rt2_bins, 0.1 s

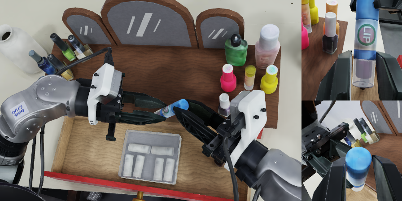R 259 -111 231, 59 80 4, 68 -47 -56, 17. L 262 -72 209, -2 -96 -28, -99 -1 12, 17. Camera 95 -189 709, 34 25 -91, 9 -97 -23

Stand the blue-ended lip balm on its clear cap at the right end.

0 128 128 128 128 128 128 255 128 128 128 128 128 128 146
